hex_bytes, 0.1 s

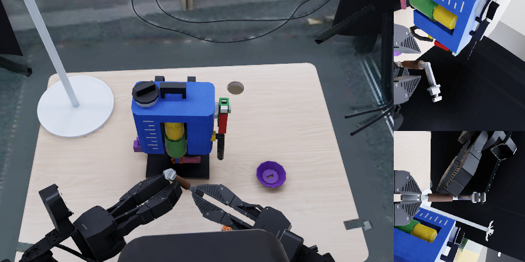R 9 705 303, -83 10 55, 50 -32 81, 10. L -51 665 303, 76 11 64, 58 -56 -59, 37. Camera 906, 0 84 54, 100 0 0

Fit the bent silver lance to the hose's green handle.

800800800800800800FFF7FE805811800800800A68
